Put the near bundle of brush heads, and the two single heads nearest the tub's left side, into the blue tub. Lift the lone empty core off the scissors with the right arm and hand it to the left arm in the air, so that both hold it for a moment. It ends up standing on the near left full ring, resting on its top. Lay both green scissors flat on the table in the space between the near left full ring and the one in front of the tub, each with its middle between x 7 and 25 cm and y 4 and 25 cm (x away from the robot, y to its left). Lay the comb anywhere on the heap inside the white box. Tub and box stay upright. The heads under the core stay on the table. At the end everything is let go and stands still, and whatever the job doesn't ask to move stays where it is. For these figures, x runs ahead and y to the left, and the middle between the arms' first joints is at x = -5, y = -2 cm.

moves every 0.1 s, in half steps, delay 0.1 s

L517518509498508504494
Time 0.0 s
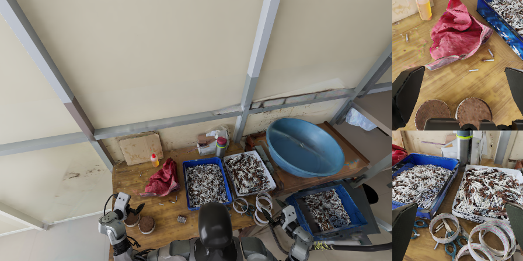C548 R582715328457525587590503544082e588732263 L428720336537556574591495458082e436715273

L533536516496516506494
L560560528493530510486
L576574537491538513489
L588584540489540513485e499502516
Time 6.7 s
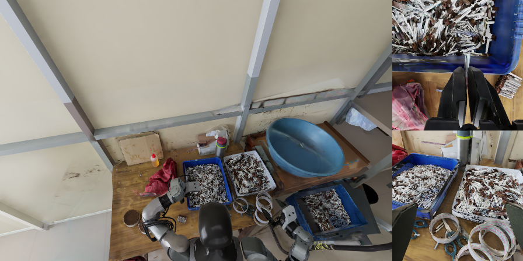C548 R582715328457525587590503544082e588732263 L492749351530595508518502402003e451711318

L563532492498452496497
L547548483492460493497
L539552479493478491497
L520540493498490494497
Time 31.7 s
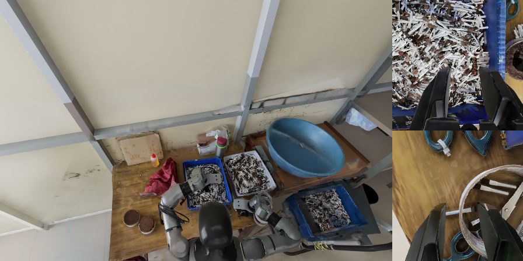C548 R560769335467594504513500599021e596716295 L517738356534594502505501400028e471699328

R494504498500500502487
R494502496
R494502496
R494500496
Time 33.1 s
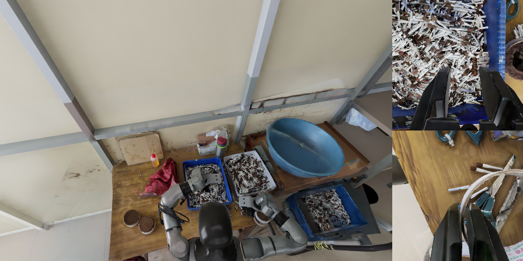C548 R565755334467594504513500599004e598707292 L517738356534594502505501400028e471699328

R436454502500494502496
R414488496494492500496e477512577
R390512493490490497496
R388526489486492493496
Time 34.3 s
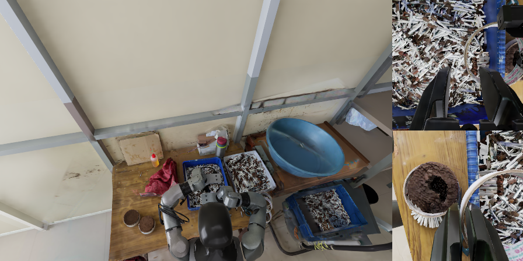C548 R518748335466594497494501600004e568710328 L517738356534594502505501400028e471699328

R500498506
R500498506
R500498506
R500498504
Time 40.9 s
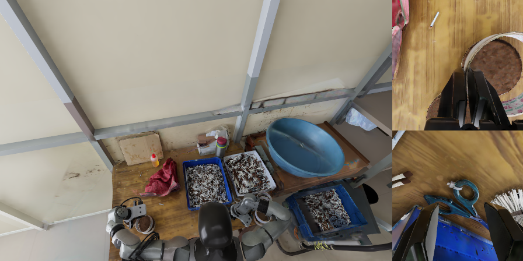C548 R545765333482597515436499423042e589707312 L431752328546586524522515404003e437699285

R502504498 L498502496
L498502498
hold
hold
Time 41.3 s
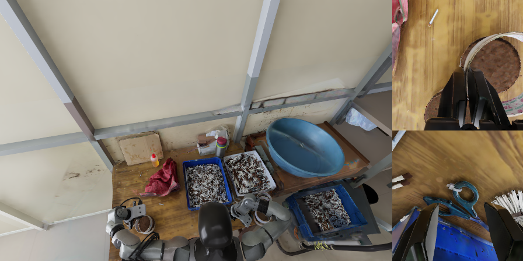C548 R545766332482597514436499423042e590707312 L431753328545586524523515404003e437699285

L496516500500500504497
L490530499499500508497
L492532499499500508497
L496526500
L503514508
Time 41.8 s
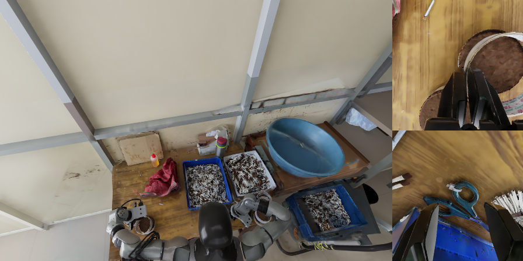C548 R545766332482597514436499423042e590707312 L430757328543587523523514404003e437700285

L511508515
L513506519498500504497
L517506521496502504497
L513514517483502513497
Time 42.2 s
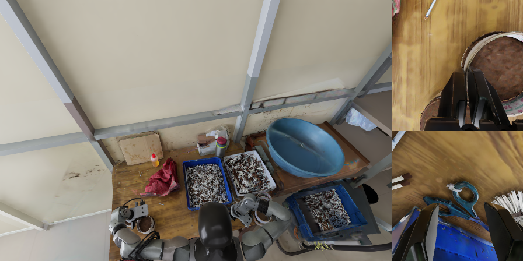C548 R545766332482597514436499423042e590707312 L431759330542588522523514404003e437701286

L509520513472502522497
L506514506479502519497
L502506504489502509497
hold
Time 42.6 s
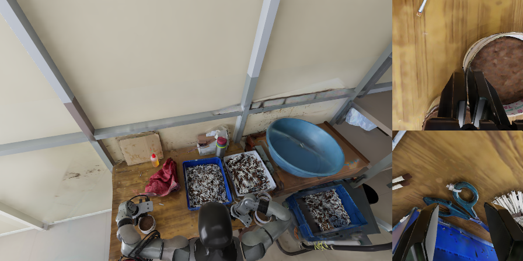C548 R545766332482597514436499423042e590707312 L433762331533594511522504403003e437701288

L502498506
L500496506
L502496506
L500498506
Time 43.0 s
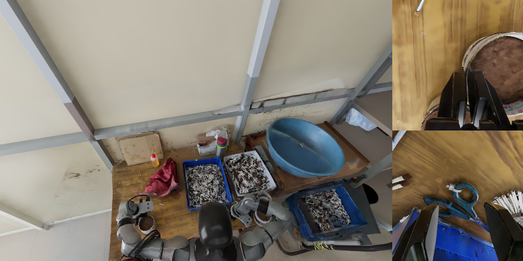C548 R545766332482597514436499423042e590707312 L433762331533594510522503402003e437701288

hold
hold
hold
hold
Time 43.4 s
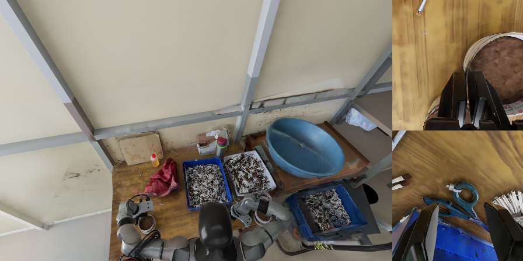C548 R545766332482597514436499423042e590707312 L433761332533594510522503402003e437702288

L502498500502500500517
L502500500502500500517
L502500500500500500512
hold
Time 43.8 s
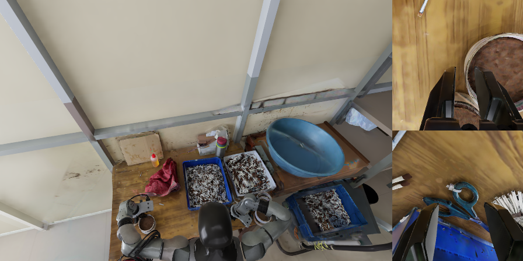C548 R545766332482597514436499423042e590707312 L433761332532594511521504402018e437701288

hold
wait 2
L498480500504478494500
L498458500507456486500
L490448503511442479500
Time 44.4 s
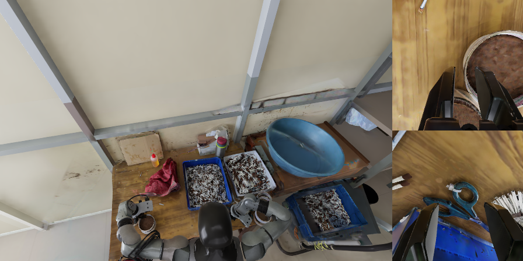C548 R545766332482597514436499423042e590707312 L432759331532594514528504404019e437700286

L480454507512438477500
L464462506512436477500
L452466501512434477500
L446466500512434477500
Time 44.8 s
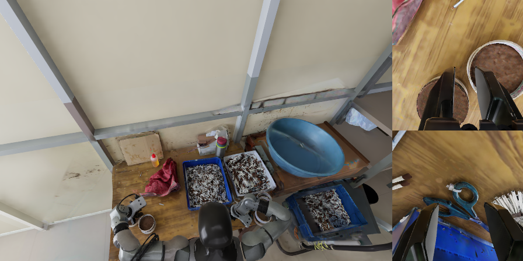C548 R545766332482597514436499423042e590707312 L427751332534588532561505421019e438696281

L444466500512432477500
L462478500507456484500
L480490499503478492500
L494498500500492498500
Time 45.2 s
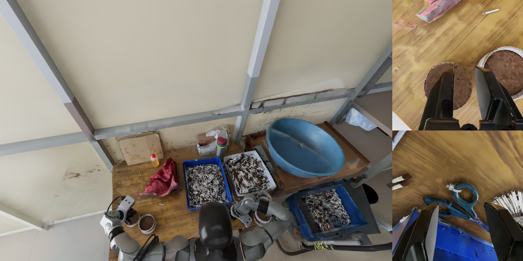C548 R545766332482597514436499423042e590707312 L420746332531583547583501444019e439695280

hold
hold
hold
hold
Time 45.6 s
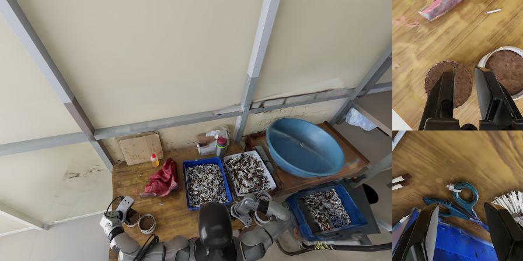C548 R545766332482597514436499423042e590707312 L419746332530583548584500446019e439695279

hold
hold
hold
R498504500
R496508500
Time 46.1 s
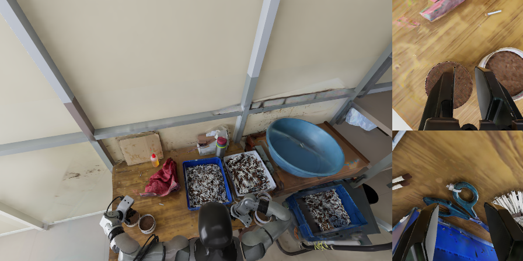C548 R545766332482597514436499423042e589708312 L419746332530582548585500447019e439695279

R496510502
R498508502
R498508504
R498510504502502498500
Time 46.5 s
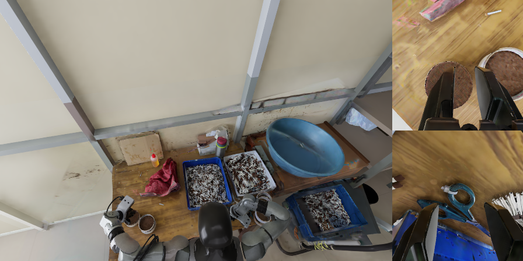C548 R544767332481597513436498423042e589709312 L419746332530582548585500447019e439695279

R496512504
R498510504
R498510504500504500500
R498510504
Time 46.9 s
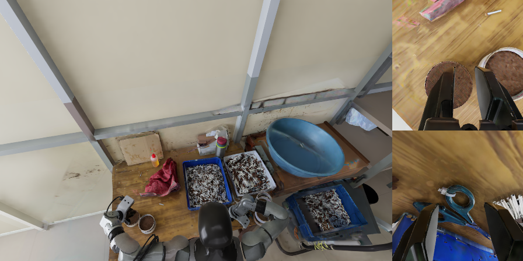C548 R543769332482597514436498424042e588710313 L419746332530582548585500447019e439695279

R496510504
R498508504
R500508502
R500508502
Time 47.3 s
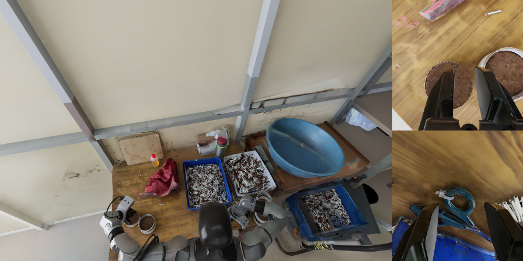C548 R542771332481597513435498424042e588712314 L419746332530582548585500447019e439695279

R500510502
R502510502
R502508502
R500500500
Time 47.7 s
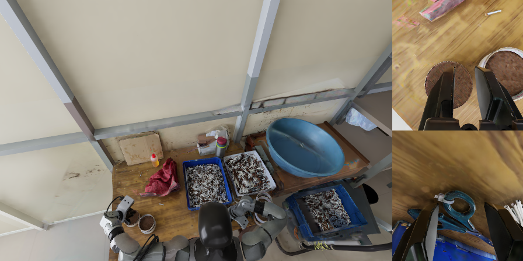C548 R542772332482597514435498424042e588713314 L419746332530582548585500447019e439695279

R500500500
hold
hold
R500500498498500502460
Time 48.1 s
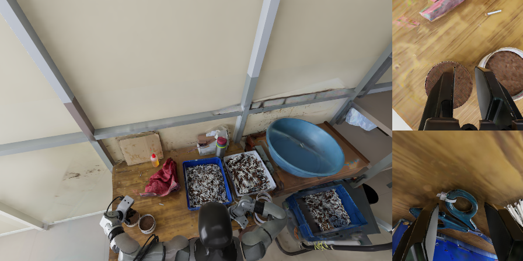C548 R542772333482597515434499425042e588713314 L419746332530582548585500447019e439695279

R500502498498498502460
R498502498498498500473
R500502498500500500473
R500502496500500500473
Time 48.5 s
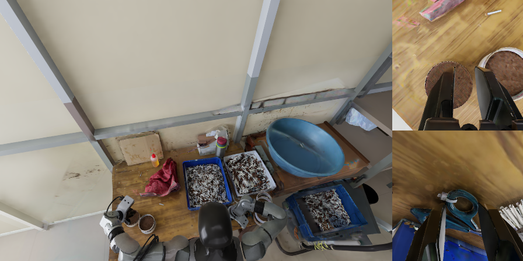C548 R542772333482597515435499424028e588713314 L419746332530582548585500447019e439695279

hold
hold
hold
R518492497
R538484498
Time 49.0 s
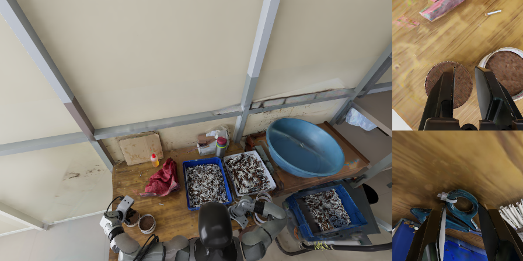C548 R542772333482597515434499425028e588712313 L419746332530582548585500447019e439695279

R555468494500502500490
R555454492504504500490
R541428481504510500490
R524406473504516500490
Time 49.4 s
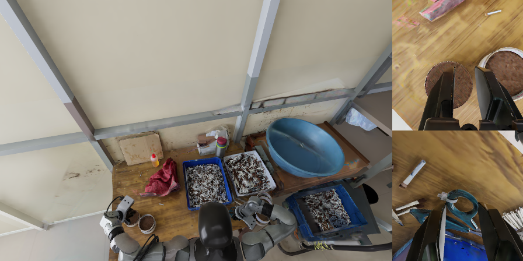C548 R553766331483598514431499428028e593705306 L419746332530582548585500447019e439695279

R496400472500512504490
R477408478498504504490
R443440482496502502490
R421466485496506500490
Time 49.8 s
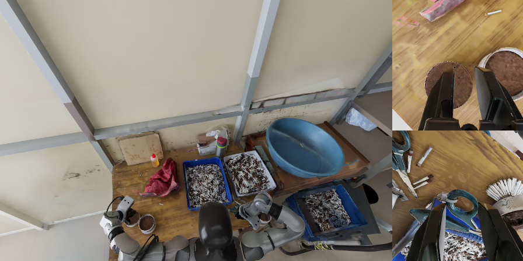C548 R551750328483597519428501431028e593695302 L419746332530582548585500447019e439695279

R387488479490512501490
R377492482492516499490
R367494487494518498490
R370494496496520496490
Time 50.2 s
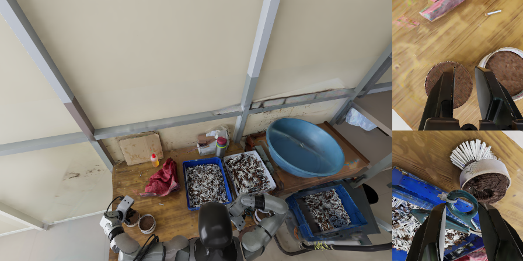C548 R532746326481597517428498431028e584697317 L419746332530582548585500447019e439695279

R367496505498522498490
R365494515500524498490
R362494523502526498490
R360492529502526500490
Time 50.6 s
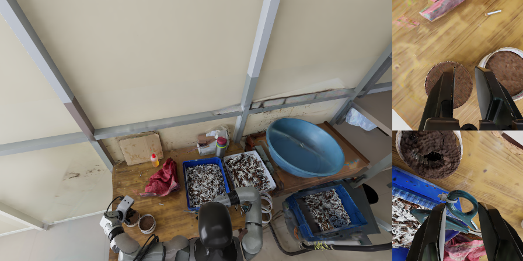C548 R504746324484597517423498436028e554697330 L419746332530582548585500447019e439695279

R364496533502524500490e370480469
R366496533502522502490e371482450
R398524531502522502490
R426550529500522502490
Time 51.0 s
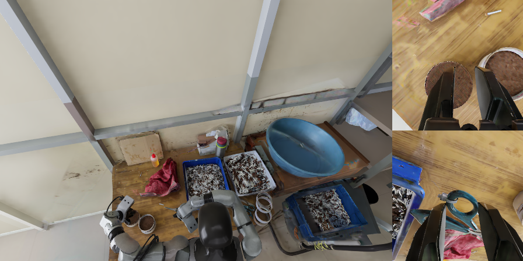C548 R479747326487597519417500444028e530696325 L419746332530582548585500447019e439695279

R464580528504520502490
R486600525506518502490
R499588522506512500490
R499568518508506501490
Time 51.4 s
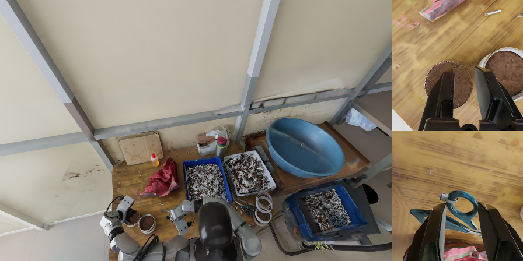C548 R472762327489598518412498452028e522704320 L419746332530582548585500447019e439695279

R499542520508504501490
R501530516506502500490
R499512514
R501504510
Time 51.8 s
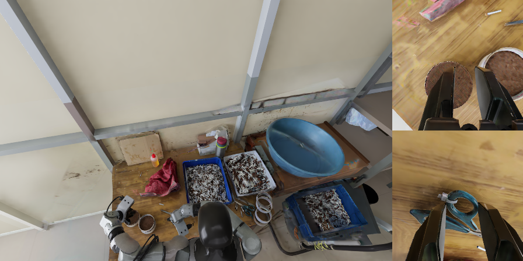C548 R472771328489597519411499454028e520710318 L419746332530582548585500447019e439695279

R499498508
R500498506
R500498506
R500498506
R500498506
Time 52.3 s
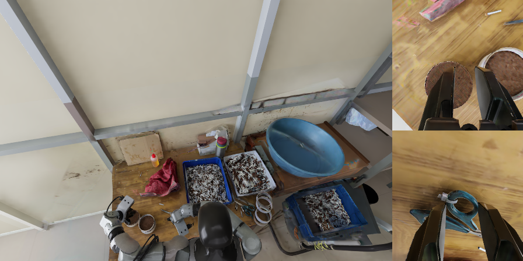C548 R472771328489597520411499454028e520710318 L419746332530582548585500447019e439695279

R500498504
hold
hold
hold
R500500500500500500514
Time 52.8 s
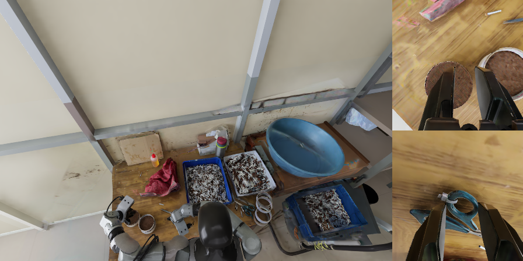C548 R472771329489597521411499454028e520710318 L419746332530582548585500447019e439695279

R500500500500500500514
R500500500500500500511
hold
hold
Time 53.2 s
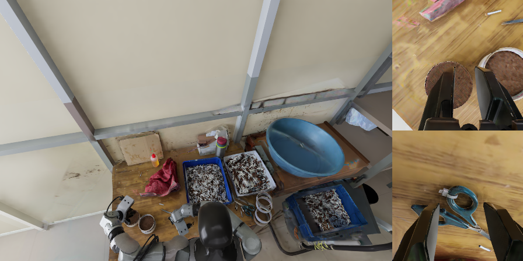C548 R472771329489597521411500454040e520709318 L419746332530582548585500447019e439695279

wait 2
R504470500500502500500
R506442500500506502500
R520416497491530509500
R535410492483552517500
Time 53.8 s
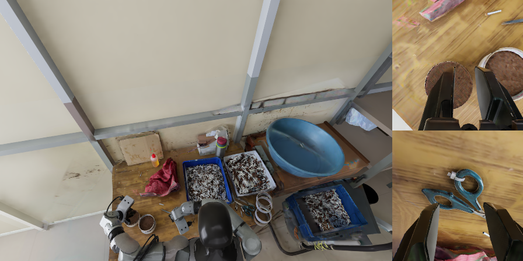C548 R473765331489597523410500457040e523706321 L419746332530582548585500447019e439695279

R551414491479566521500
R555426486478566523500
R573448485478566523500
R585462487478566523500e589476522
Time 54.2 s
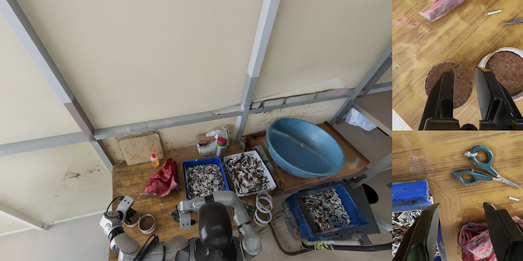C548 R482752333487597520401489490040e534701328 L419746332530582548585500447019e439695279

R597478486481566521496e595480514
R603490487481566521500
R609500489481568521500
R605496495482568523500
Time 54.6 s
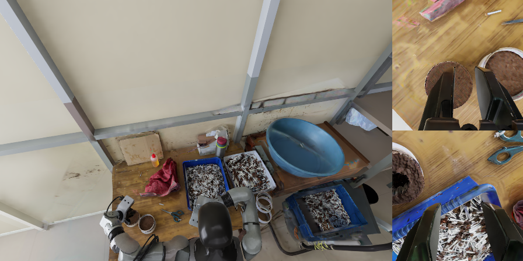C548 R502748332483597515411478539037e553699330 L419746332530582548585500447019e439695279

R602494501485566521500
R600492505487564521500
R597492512487564521500
R595492518489564521500
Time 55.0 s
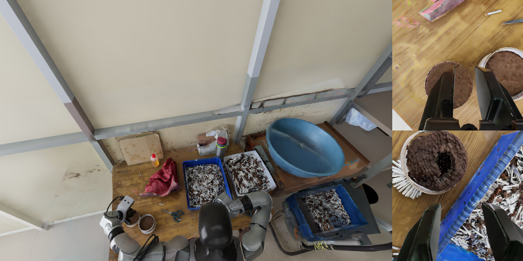C548 R522749333478597513439476576037e573703325 L419746332530582548585500447019e439695279

R593490526489564521495
R592488532491564521495e578498417
R592488538491564521500e564488414
R595490542490566523500
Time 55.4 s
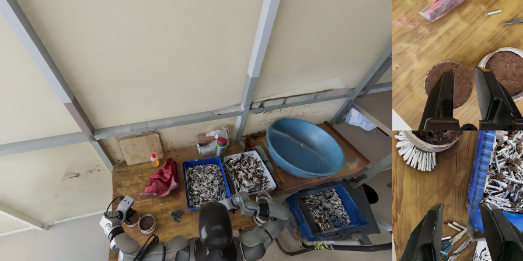C548 R541749337474596514480481596032e589706312 L419746332530582548585500447019e439695279

R588504540490564523500
R582512539493564522500
R570532533491566521500
R564548528491568519500
